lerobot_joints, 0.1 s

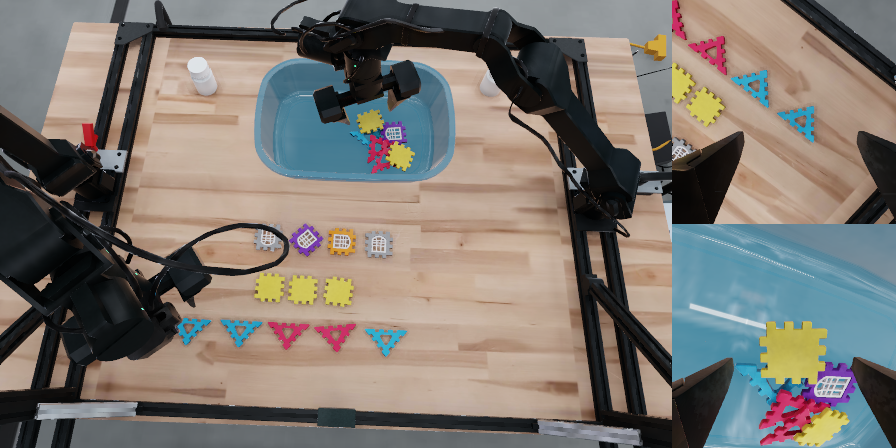R joints -20 145 128 -82 4 51, 168 -44 40, 2 -13 -99, 31 -94 13, 79. L joints -45 90 73 -59 3 5, -247 247 148, -19 -16 -97, -61 79 -1, 79. Camera -308 5 778, 32 1 -95, 4 -100 1
{"right_j1.pos": -20.2, "right_j2.pos": 144.6, "right_j3.pos": 128.1, "right_j4.pos": -82.2, "right_j5.pos": 4.1, "right_j6.pos": 51.5, "right_grip.pos": 99, "left_j1.pos": -45.1, "left_j2.pos": 89.8, "left_j3.pos": 73.4, "left_j4.pos": -59.5, "left_j5.pos": 3.4, "left_j6.pos": 4.9, "left_grip.pos": 99}

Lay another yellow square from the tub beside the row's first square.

{"right_j1.pos": -20.3, "right_j2.pos": 144.3, "right_j3.pos": 123.6, "right_j4.pos": -78.5, "right_j5.pos": 3.9, "right_j6.pos": 51.3, "right_grip.pos": 75, "left_j1.pos": -45.1, "left_j2.pos": 89.8, "left_j3.pos": 73.4, "left_j4.pos": -59.5, "left_j5.pos": 3.4, "left_j6.pos": 4.9, "left_grip.pos": 100}
